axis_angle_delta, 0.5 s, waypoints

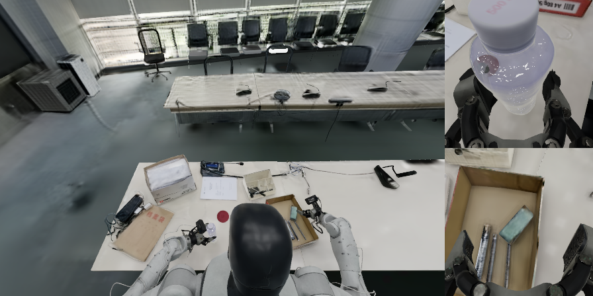R 450 -444 176, 73 32 -60, 38 -92 -2, 120. L 295 159 183, 45 -82 -34, -88 -48 0, 64. Camera -53 70 1305, 68 2 -73, 1 -100 -2

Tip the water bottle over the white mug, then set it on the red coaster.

left position: -0.9 1.8 0.8; rotation: 0.02 -0.01 1.00 2.0; gripper: 2.3
